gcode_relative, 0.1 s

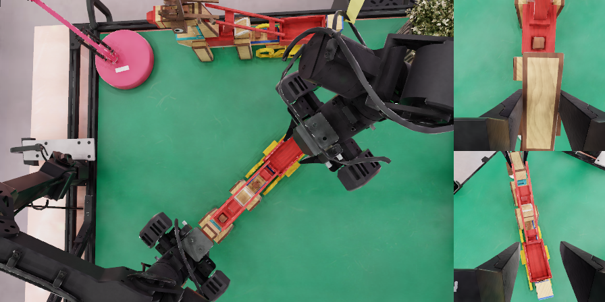R 45 -59 276, -36 53 -77, 83 56 0, 38. L -136 126 151, 20 -19 -96, -69 -73 0, 31. Camera 13 -20 822, 5 13 -99, 0 -99 -13

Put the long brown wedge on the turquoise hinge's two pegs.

T1 G91 G1 X0.0 Y0.0 Z0.0 A0.0 B0.0 C0.0 S38.9
T2 G91 G1 X-1.4 Y0.9 Z0.2 A0.0 B0.0 C0.0 S16.5
